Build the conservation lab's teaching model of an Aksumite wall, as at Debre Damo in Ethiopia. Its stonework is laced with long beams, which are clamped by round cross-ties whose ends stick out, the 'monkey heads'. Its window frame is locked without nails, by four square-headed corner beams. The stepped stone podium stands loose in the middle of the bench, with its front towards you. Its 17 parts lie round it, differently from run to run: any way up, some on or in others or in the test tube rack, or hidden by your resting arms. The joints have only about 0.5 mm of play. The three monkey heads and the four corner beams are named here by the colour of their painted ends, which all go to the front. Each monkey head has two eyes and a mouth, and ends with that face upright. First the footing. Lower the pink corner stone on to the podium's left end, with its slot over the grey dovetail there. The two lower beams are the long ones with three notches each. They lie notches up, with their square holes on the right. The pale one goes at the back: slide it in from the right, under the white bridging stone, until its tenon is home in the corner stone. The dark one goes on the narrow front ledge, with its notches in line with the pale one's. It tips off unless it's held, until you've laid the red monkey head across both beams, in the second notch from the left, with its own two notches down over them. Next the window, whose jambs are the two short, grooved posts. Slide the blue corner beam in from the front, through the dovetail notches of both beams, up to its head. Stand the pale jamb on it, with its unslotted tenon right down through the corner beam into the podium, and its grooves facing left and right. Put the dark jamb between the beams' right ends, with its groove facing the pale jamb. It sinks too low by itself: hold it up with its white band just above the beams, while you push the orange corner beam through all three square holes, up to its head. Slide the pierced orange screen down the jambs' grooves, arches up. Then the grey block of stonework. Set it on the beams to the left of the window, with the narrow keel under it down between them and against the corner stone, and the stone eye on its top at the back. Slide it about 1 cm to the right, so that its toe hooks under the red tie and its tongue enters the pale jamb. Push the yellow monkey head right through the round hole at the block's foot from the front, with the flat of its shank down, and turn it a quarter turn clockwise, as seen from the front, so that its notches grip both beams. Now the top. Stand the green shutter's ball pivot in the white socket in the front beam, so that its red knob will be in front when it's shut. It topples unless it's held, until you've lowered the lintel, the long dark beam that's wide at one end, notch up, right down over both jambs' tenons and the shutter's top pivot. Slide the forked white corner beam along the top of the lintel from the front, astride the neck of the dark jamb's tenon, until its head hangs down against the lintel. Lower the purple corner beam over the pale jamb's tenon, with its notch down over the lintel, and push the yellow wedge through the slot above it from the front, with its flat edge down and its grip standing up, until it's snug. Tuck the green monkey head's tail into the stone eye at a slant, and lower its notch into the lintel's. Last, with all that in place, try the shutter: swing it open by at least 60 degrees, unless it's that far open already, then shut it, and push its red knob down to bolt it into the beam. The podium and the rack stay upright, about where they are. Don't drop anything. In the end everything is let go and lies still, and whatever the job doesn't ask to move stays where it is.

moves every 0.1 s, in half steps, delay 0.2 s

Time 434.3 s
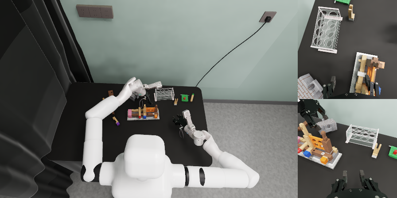C557 R560791402456542579588500548030e632731290 L510788438541589521536505407070e435718361

L468518533501480492500
L464520528501482492500
L456522537503476490500
L455522533502478493500
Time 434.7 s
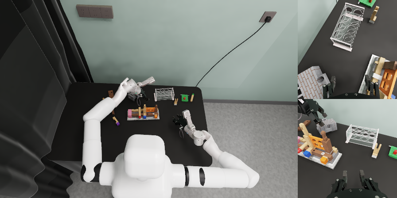C557 R560791402456542579588500548030e632731290 L503790447544585530552504414070e431724360

L454526526501478494500
L448528528501476494500
L444532526499478496500
L443534522499478496500
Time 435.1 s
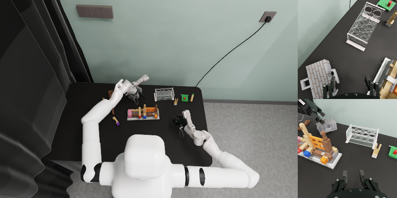C557 R560791402456542579588500548030e632731290 L493794454541582539566503425070e428728358

L442536523500476497500e486536488
L444538519500478497500
L466528509498488497500
L472526507499490498500
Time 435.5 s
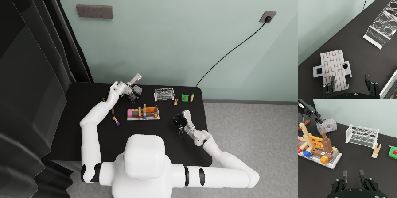C557 R560791402456542579588500548030e632731290 L483799459537581545575502434070e425733357

L473524508500490500500
L475526504499492498500
L477522503499492498500
L480518503500492500500
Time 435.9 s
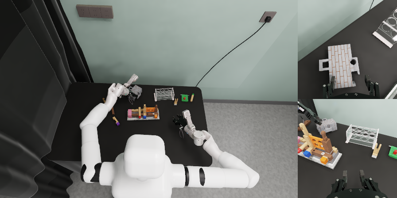C557 R560791402456542579588500548030e632731290 L477804460535581547580501440070e425736356

L486516501
L488514501499496498500
L487514503
L487514503500496500500
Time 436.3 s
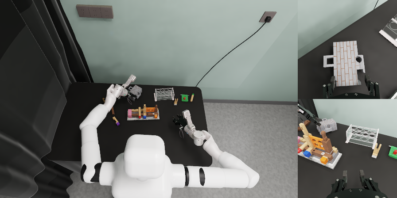C557 R560791402456542579588500548030e632731290 L473807461533581548583500444070e424737355

L490512500
L496510498
L499506498
L500504500
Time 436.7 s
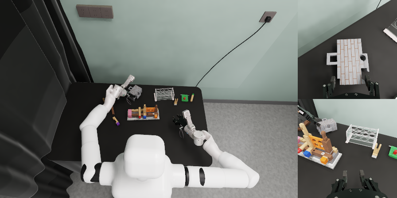C557 R560791402456542579588500548030e632731290 L471808461532581549584500445070e424738355

hold
hold
hold
hold
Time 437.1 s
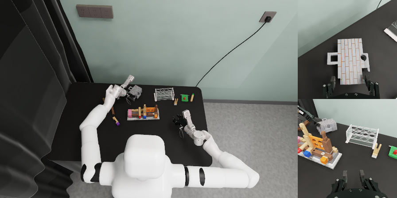C557 R560791402456542579588500548030e632731290 L471808462532581549584500446070e425738355

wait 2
L504508502
L506516508
L506518508
L503516508
L503512508
L503512508
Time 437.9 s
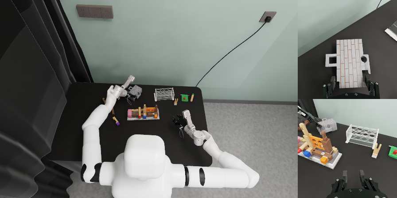C557 R560791402456542579588500548030e632731290 L472811463532581549584500445070e428739356

L505512506
L503512508
L501506504500498500460
L500502503500498500460
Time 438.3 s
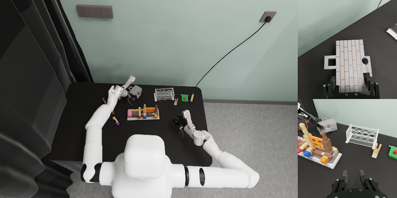C557 R560791402456542579588500548030e632731290 L473814464532581549584500445070e432739357

L500500500500500500460
L500500500500500500460
L500500500500500500460
hold
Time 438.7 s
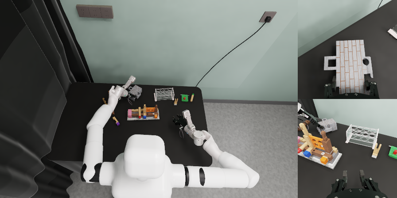C557 R560791402456542579588500548030e632731290 L473814465532581549584500446062e433739357

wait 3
L500492500
L500484497
L498474491
L495464491
L493460488
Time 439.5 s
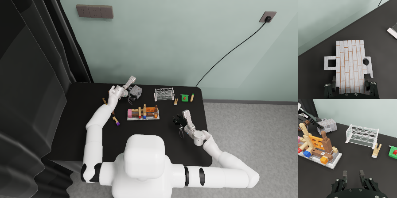C557 R560791402456542579588500548030e632731290 L473813463531582548584500446062e431739356

L493458488
L496470495
L500484503
L501488504
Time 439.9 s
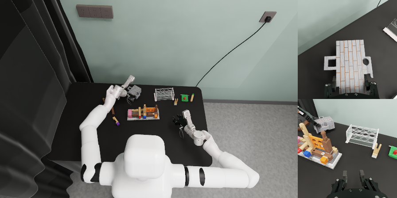C557 R560791402456542579588500548030e632731290 L472808460531582548584500446062e424738355

L501488504
L501490504
L499490506
L500492503
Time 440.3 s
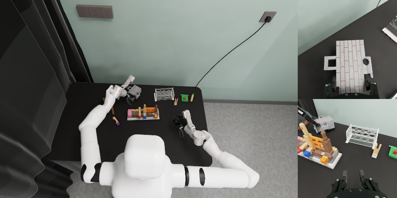C557 R560791402456542579588500548030e632731290 L472807460531582548584500446062e423738355

L500494503
hold
hold
hold
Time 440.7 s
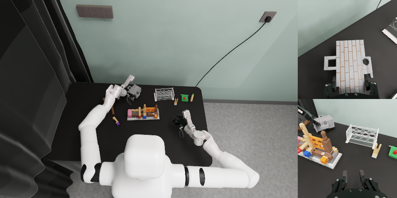C557 R560791402456542579588500548030e632731290 L472807461532581549584500446062e421738354

hold
R489496496505486491500 L486486483510512503490
R478492492511474481500 L470472465521524504490
R478490495511472479500 L457470455525530506490
R477492493511470479500 L458476449523530507490
R478490495511470479500 L466474450525530506490
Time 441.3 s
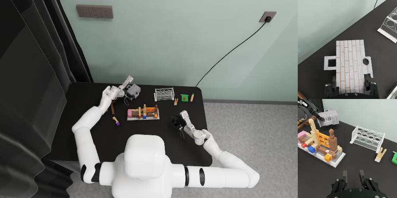C557 R557790401450543575581490558030e632730290 L468801457536577553578507437062e412737350

R477490493510472480500 L466474450525530506490
R475488494512472480500 L470478452522530505490
R475488494512470480500 L477480457522530505490
R475488494511470479500 L485480461525530506490
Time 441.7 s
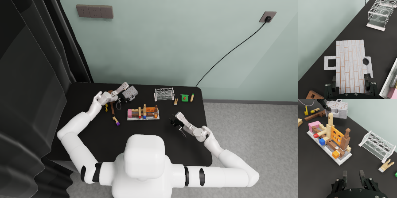C557 R551788398441546566560471574030e632731291 L461794447547567558559525423062e395734339

R476488496511470479500 L490482462525530506490
R475486494512470480500 L497488461525530506490
R475486494512470480500 L502492463525530506490
R473486495511470481500 L507494464524530504490
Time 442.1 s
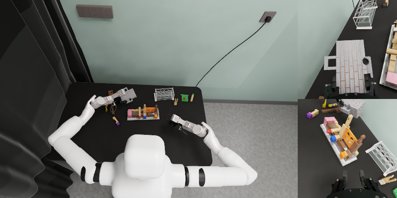C557 R547786396435551557540459582030e631733293 L459790441556559558543540419062e388732332

R473486495512470480500 L511494466522530505490
R473486495512470480500 L512496467522530505490
R472486494512470480500 L514496469524528504490
R472484494512470480500 L512496470524528504490
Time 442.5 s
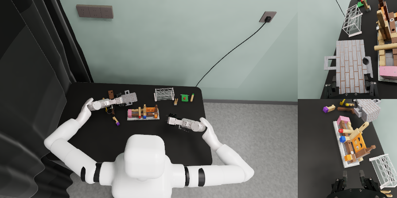C557 R541784394432558544510447584030e630737298 L462787434568550554520558421062e385731328

R472484494512470480500 L512496470524528504490
R473486495512470480500 L513494472524528504490
R472486494511470481500 L511496471524528504490
R471486495512470480500 L511494471524528504490
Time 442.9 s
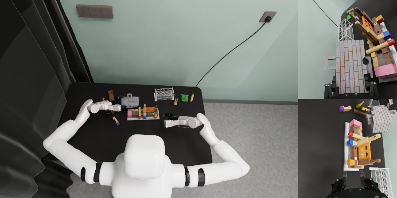C557 R537783392433565536486442580030e628739303 L465785428576544548504571429062e385731327

R471486495512468480500 L513494472524528504490
R471486492512468480500 L516494472524530504490
R472486494512470480500 L518492471524530504490e507514505
R472486494512470480500 L517490474524528504490e508516504
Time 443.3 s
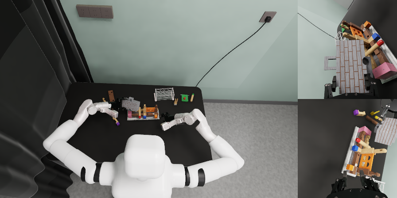C557 R532781390436572526460440569030e624742312 L467783422584539538487582444062e385732327

R471486495512468480500 L517488474524528501490
R472486494511468479500 L518488471524530501490
R472486494511470479500e481468553 L516488472525530503490
R472486494512470480500e484458551 L519488475525528503490
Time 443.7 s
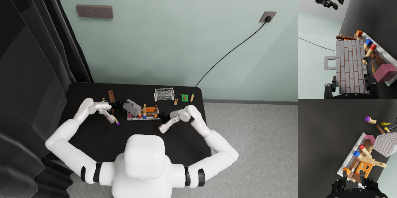C557 R526778388444581518435444551030e619742322 L470781415590537524471590468062e386734329

R475488494513468477500 L520488474522528503490
R474488493513468477500 L525490473522530503490
R471486492512468480500e472460548 L526490475524530501490
R472488494511468479500e473450547 L534492476524530501490
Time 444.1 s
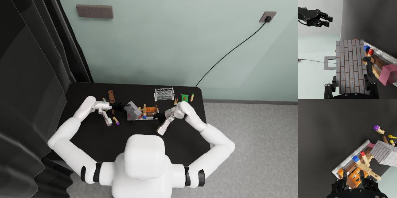C557 R522777387452587514419451533030e615737331 L473779410592538512463592489062e388735331

R476488496513470477500 L540494476523530500490e520496525
R475486494513470477500 L547496478523530500490e522486531
R474488493513468477500e468430540 L548502483524530504490
R475488494513468477500 L559504484524530504490
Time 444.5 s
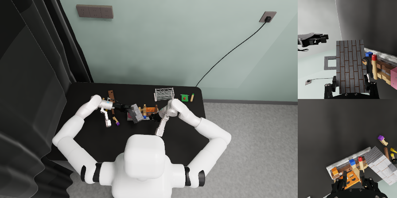C557 R517775385463592512408462510030e609729340 L479779405592539499462591514062e393737335

R478488495513468477500 L567506485525530503490
R478488495511472479500e461434528 L566506486524528501490e537476540
R482490496509476483500e463440521 L555506489518522501490e534470537
R486492498509480485500 L541508491514518504490
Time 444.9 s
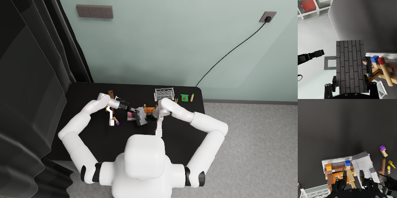C557 R511772383476596513404479483030e601717347 L492780402589543486465585540062e400735343

R493496501505490491500 L523504494507512502490
R496498501e492462499 L522502495507510499490
Re498454494 L522506495508510501490
R504498505 L525504493508510501490
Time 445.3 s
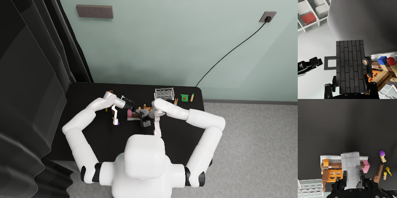C557 R509771382481597514405485474030e597710349 L497781401586547481467581549062e404731347

R502498503 L521502494507508499490e514482514
Re498466494 L518502496506508501490e513480513
Re497452490 L515502496504508502490
R507498505 L518502496506506501490
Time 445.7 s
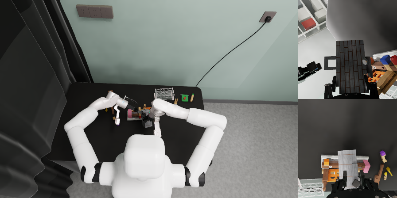C557 R508771382481597514405485474030e596704349 L502782400584549478470577556062e407730350

L515502496504506499490
Re497468492 L509502495
Re497466492 L505500496
hold
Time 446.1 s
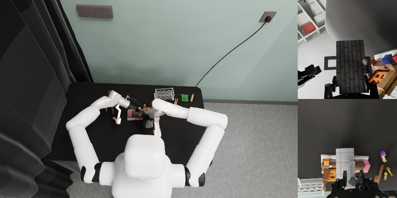C557 R509771382481597514404485474030e596700348 L504783400584550476472576559062e409728351

hold
hold
hold
hold
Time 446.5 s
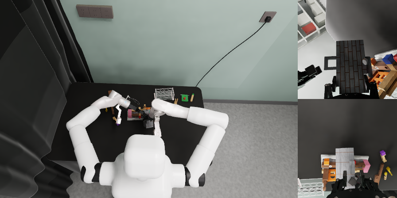C557 R509771382482597515404486474030e596697348 L504783400584550476472576559062e409728351

hold
R498516501
R495528504498500501500
R497526502
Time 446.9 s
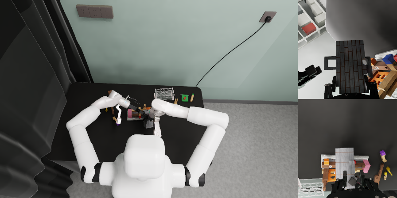C557 R509771383482597515404486474030e595697347 L504783399584550476472576559062e409728351

R498522501e490482500
R498520501498498501500e489476499
R504516505
R501510504
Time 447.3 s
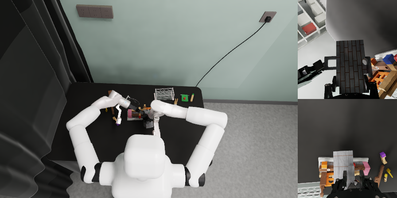C557 R508776383480597513405484474030e594697348 L504783399584550476472576559062e409728351

R498512501
R497516500
R497516500e491496502
R498512501e491492502
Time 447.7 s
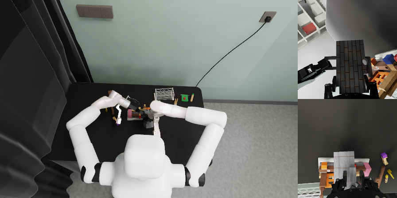C557 R508779384481597513405485474030e593696348 L504783399584550476472576559062e409728351

R501504502500500500470
R501500502500500500470
R501500502500500500482
R500498500500500500487
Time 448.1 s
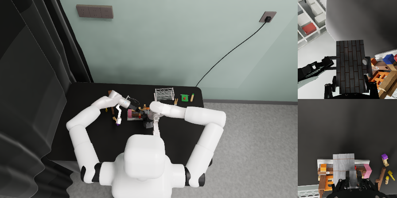C557 R508781384481597513405485474014e592695349 L504782399584549476472576559062e409728351

R500498500500500500487
R498498501500500500487
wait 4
L500500500501500502514
L500500500501500502510
L500500500500500500508
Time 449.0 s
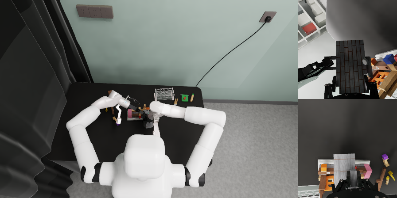C557 R508780384481597513405485474014e592695349 L504782399584549476472576559062e409728351

hold
hold
hold
hold
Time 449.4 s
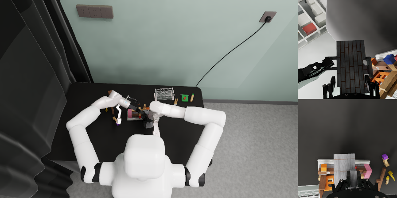C557 R508780384481597513405485474014e592695349 L504782399584549476472576559070e409728351

L488494504
L478488507
L475488510
L484496505
L487496503
L484496502
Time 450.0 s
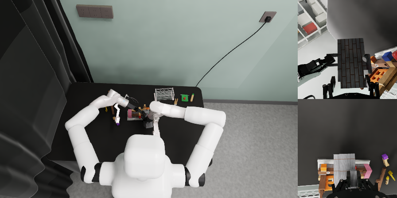C557 R507780384481597513405485474014e592695349 L502780400584549476473576559070e408727351

L484494505
L484496505e498480501
L484494505e497478502
L484496505
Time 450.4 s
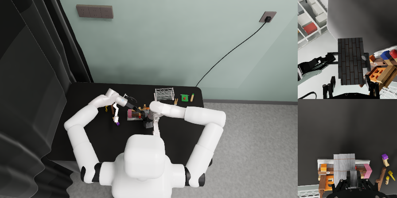C557 R507780384481597513405485474014e592695349 L499779401584549476473576559070e407726351

L491498505
L496500501
hold
hold
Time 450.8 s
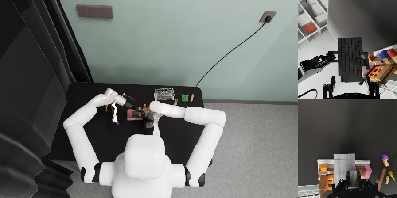C557 R507780384481597513405485474014e592695349 L497778401584549476472576559070e407724351

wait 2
L487504500489490496500
L476506501477480490500
L469510499471476489500
L470510498471476489500
L470508498470476488500
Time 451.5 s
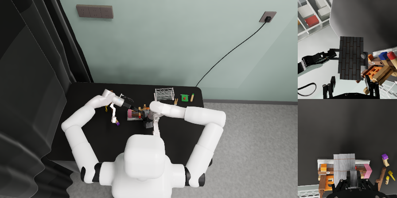C557 R507780384481597513405485474014e592695349 L494778402588543480471582549070e404726348

L470512498470476488500
L470512498471476489500e474506477
L470510498471476489500e474500477
L468514498473476491500
